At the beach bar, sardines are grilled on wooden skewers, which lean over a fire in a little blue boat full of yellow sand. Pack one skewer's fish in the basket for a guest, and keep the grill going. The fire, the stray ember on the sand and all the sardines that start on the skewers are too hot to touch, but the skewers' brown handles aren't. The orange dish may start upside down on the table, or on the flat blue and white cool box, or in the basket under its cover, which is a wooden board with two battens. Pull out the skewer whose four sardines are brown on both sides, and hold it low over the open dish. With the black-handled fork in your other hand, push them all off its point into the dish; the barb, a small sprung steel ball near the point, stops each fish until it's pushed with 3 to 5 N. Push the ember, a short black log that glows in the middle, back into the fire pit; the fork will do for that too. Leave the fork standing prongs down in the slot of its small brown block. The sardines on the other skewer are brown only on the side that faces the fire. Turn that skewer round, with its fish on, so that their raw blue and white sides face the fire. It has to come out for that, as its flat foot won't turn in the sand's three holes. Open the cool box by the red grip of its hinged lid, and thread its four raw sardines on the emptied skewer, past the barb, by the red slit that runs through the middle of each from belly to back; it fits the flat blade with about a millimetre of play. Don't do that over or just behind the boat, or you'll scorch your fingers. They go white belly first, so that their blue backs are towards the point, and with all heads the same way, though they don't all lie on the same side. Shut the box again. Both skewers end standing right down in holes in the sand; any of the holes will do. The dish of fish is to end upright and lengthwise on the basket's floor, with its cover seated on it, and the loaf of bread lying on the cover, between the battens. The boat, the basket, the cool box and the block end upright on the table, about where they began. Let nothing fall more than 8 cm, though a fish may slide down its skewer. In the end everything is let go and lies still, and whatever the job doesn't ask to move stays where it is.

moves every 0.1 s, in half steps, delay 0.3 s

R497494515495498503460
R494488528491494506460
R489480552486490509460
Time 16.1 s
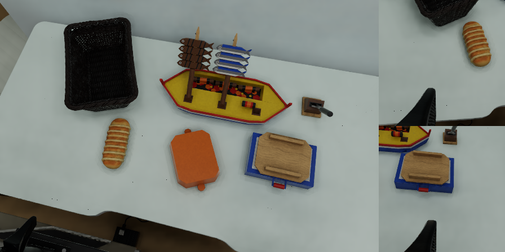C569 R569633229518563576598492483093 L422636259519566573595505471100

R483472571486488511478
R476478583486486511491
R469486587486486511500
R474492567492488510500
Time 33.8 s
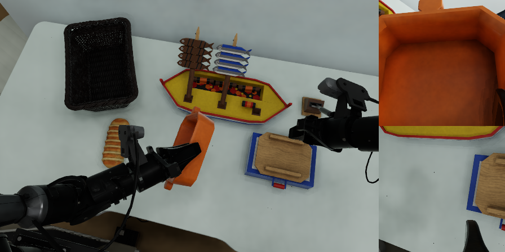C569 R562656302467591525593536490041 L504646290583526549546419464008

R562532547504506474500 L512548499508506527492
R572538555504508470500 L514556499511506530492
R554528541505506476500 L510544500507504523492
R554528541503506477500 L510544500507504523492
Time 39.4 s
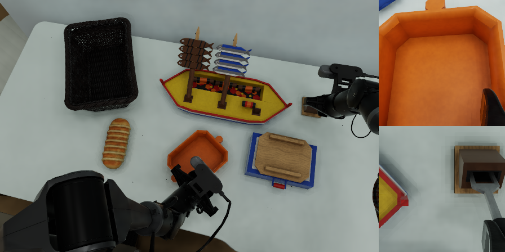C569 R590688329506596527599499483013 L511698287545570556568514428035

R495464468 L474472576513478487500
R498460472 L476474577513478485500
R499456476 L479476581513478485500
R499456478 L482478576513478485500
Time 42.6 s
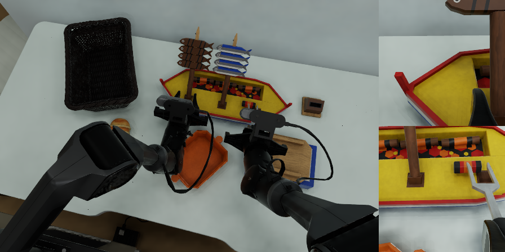C569 R539685313512570571598504480014 L498694344519528594598501480039

R497520495
R495520495501500496490
R493518495
R493516497503498497490
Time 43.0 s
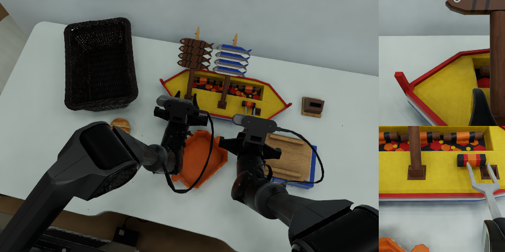C569 R538688313514569571598501480014 L498694344519528594598501480039

R494512499
R496506501
R494502501
R496500501
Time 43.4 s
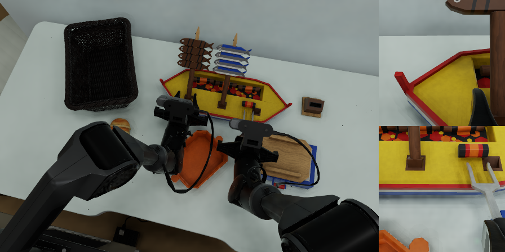C569 R538691312516568572598499480014 L498694344519528594598501480039

R496498501
R496498501
hold
hold
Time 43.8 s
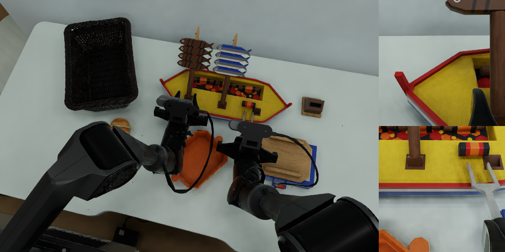C569 R537691312516568572598499480014 L498694344519528594598501480039

hold
hold
hold
hold
R503508503500502498490 L504506516
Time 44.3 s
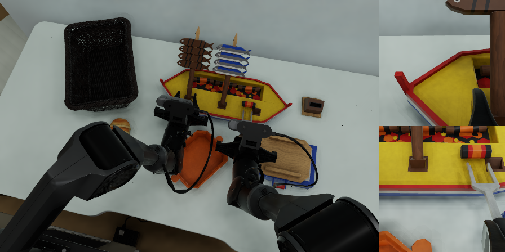C569 R537691312515567573598499480014 L498694344519528594598501480039

R506514509498502498490 L509510533
R510510524 L515518546498502500500
R511502539 L519524547494504501500
R514500544 L517520529494506501500
R515500546 L515512511497508503500
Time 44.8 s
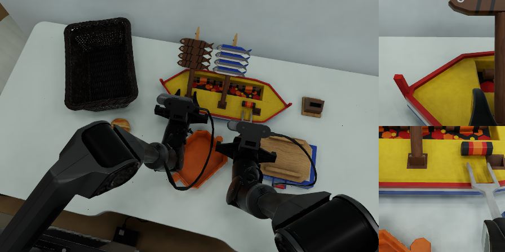C569 R537692313515567572598499480014 L498695349518527595598500482039

R516502544 L513502501498506502461
R516504544 L512496499500504502461
R510480516 L510498500500504502476
R501456487498500502490 L502500502500502502487
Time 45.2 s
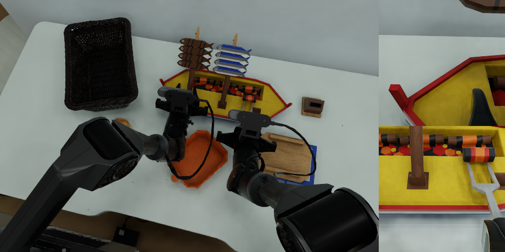C569 R538692322515566573598499481014 L499697352519529594598499481019

R495436468499498504490 L504492499500502500487
R493424461501498504490 L503486497500502500487
R486448466496498511490 L503482495
R484476473490500521490 L503476493
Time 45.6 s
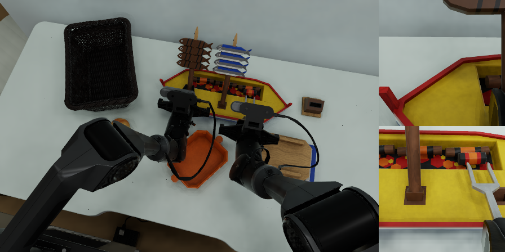C569 R540687322516566573598499480014 L500697352520529594598500480013

R482494475484504530490 L504462507
R481500471480506539490 L505448523
R481496470477510542490 L506436536
R483494469477510544490 L510422543506500499490
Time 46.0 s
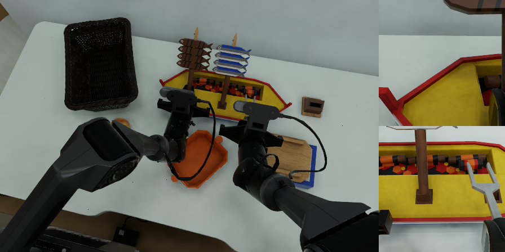C569 R536681318510569572598506481014 L500697352520531593598499479013

R476490466477508542490 L510410553510498498490
R476488465475510545490 L510400561511498495490
R473486463475508543490 L511432539507500496490
R473486461473510545490 L510464518
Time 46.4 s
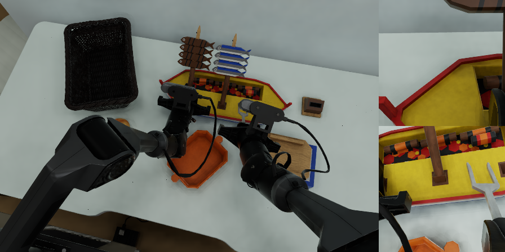C569 R533680313497578563593525473014 L500692356519532593598501479014

R470484460471510544490 L507486484493506506490
R468482458471510544490 L503492460486510509490
R470482460472508539490 L496496435480516513490
R471478462475504534490 L496498419477520516490
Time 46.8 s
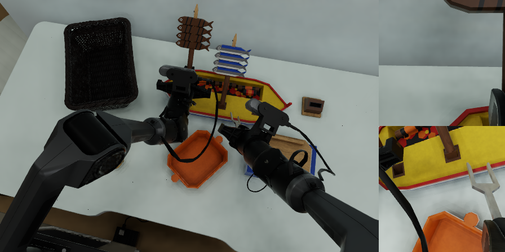C569 R529679308482583552584541464014 L500686360518531593598500481014

R477478470480502529490 L500498428480518513490
R475476473480504527490 L502498426480520513490
R475474473480504529490 L499498422478520513490
R476474475480504527490 L499500422480520513490
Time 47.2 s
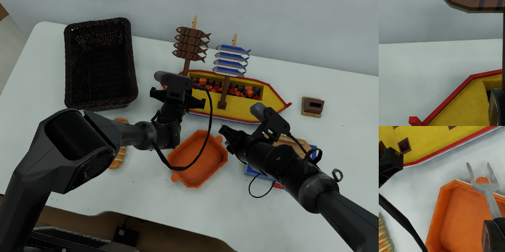C569 R524677301469586541574549454014 L496688349520544587597505475014

R475472473481502527490 L498502418478522513490
R475470473480504527490 L495504415478522511490
R475468473480504527490 L494504417478522511490
R475466471478504528490 L495504417478522511490
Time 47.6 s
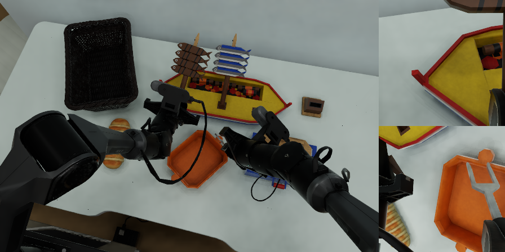C569 R522676297460586532567551446014 L493689337523556579594508467014

R475466471476504528490 L497506413478524511490
R477466472478504528490 L497506416480524511490
R477462470476502528490 L499510414477524509490
R476460468476502528490 L500510412476526510490
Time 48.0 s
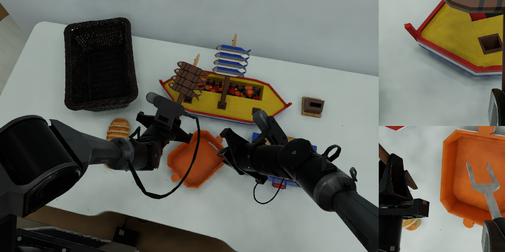C569 R519674292451584523559552438014 L489691324526568569590509457014

R477460470477502526490 L505508421477526509490
R479460472479502523490 L508510416477528509490
R482460473481502523490 L511514411476530510490
R483464481484502520490 L512510426479526507490
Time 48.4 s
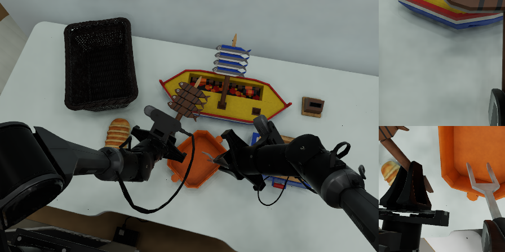C569 R516671287442580513552549430014 L487694311528578556585507448014

R488470491491502514490 L517512422477528507490
R491474496496500511490 L521514419475530508490
R494476499500500508490 L519510432479526505490
R494478499500500508490 L520510436480524504490
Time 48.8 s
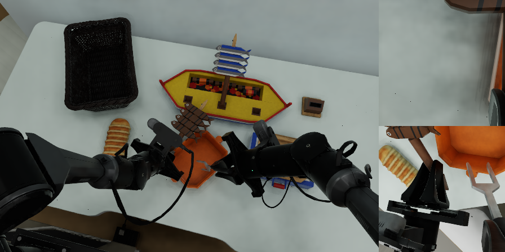C569 R514668284436577506548546425014 L487697300530585543579503439014

R494478499500500508490 L522508442482522504490
R494478499500500508490 L520506452486520503490
R489492505499500506490 L516502470490514500490
R487508507 L513498483496508499490
